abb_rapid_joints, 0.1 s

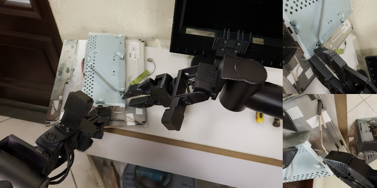R joints -52 -16 68 -86 39 -5 40, 487 198 38, 32 74 -60, 29 52 80, 29. L joints 46 76 25 -126 53 17 -8, 436 270 55, 66 -49 -56, -66 -74 -12, 0. Camera 39 227 707, 56 -8 -82, -15 -99 0
T_ROB_R: MoveAbsJ [-52.2,-15.8,67.6,-85.9,39.0,-4.9,40.3], vmax, fine, tool0;
T_ROB_R: g_MoveTo 29.2;
T_ROB_L: MoveAbsJ [46.0,75.8,25.2,-126.3,53.5,16.5,-8.2], vmax, fine, tool0;
T_ROB_L: g_MoveTo 0.5;

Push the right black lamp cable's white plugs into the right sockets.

T_ROB_R: MoveAbsJ [-52.1,-15.7,67.9,-85.8,39.0,-4.6,40.9], vmax, fine, tool0;
T_ROB_R: g_MoveTo 28.3;
T_ROB_L: MoveAbsJ [45.9,76.0,25.0,-126.3,53.5,16.2,-8.2], vmax, fine, tool0;
T_ROB_L: g_MoveTo 0.0;
